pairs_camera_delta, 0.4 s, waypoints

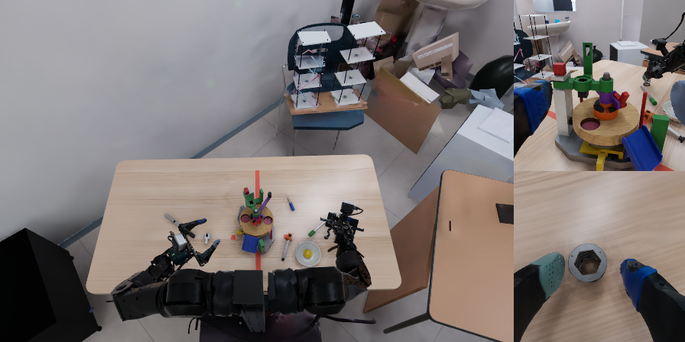R 344 187 1263, 23 -21 95, 95 24 -18, 44. L -156 204 1052, 81 -58 11, 56 70 -44, 83. Camera 1224, -2 -52 -86

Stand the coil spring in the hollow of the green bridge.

R: position x=+0 y=-2 z=+4 rotation rx=+0.1 ry=-1.0 rz=-0.2 grip=-30 | L: position x=+0 y=+0 z=+0 rotation rx=+0.5 ry=-0.4 rz=+0.2 grip=+1
